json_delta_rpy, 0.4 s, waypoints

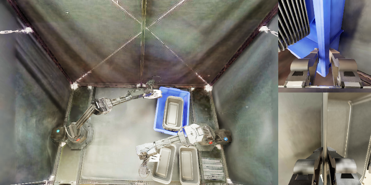R -162 -103 96, -14 -52 -84, -21 -82 54, 6. L 305 -147 77, 24 -63 -74, 16 77 -61, 16. Camera -237 15 1239, 44 0 -90, 2 -100 1

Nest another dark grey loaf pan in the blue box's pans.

{"right": {"position": {"x": 71.3, "y": -27.1, "z": 52.8}, "rotation": {"roll": 0.0, "pitch": -0.3, "yaw": -27.5}, "grip": 0.00}, "left": {"position": {"x": 0.0, "y": 0.1, "z": 0.1}, "grip": 0.00}}
